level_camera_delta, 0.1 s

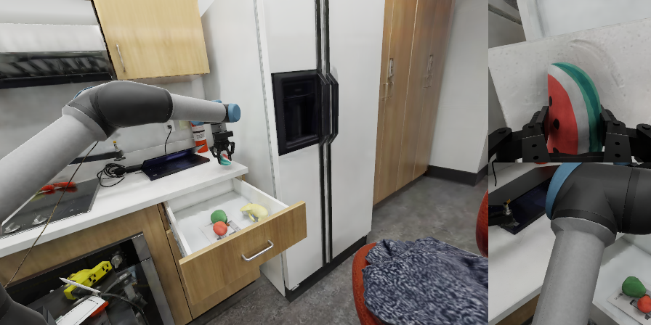R -144 309 1008, 1 100 1, -93 1 -36, 42. Camera 355, -4 32 95, 99 13 0

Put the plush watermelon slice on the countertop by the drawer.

R499515500499499501530
